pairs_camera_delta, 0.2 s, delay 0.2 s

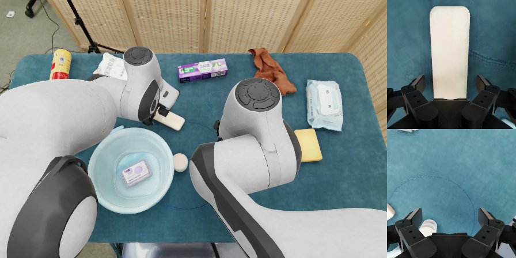R 100 64 682, 0 36 93, 48 82 -32, 85. L -131 -59 891, 0 36 93, -47 82 -32, 79. Camera 833, 0 -36 -93

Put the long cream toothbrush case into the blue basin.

R: rotation rx=+0.0 ry=+0.1 rz=+0.0 | L: position x=+0 y=+0 z=+2 rotation rx=-0.1 ry=+0.0 rz=+0.0 grip=-54
